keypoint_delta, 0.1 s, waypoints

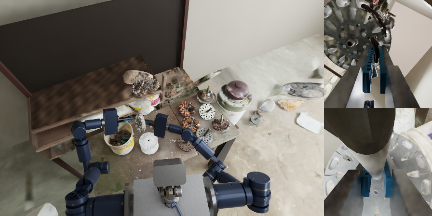R -142 1078 644, -96 0 29, -13 89 -43, 11. L -229 1007 621, 87 33 36, 10 -84 53, 7. Camera 1314, -2 82 57, 100 2 0

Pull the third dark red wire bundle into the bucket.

R500500500499510496502490506 L465509482489533499492515498
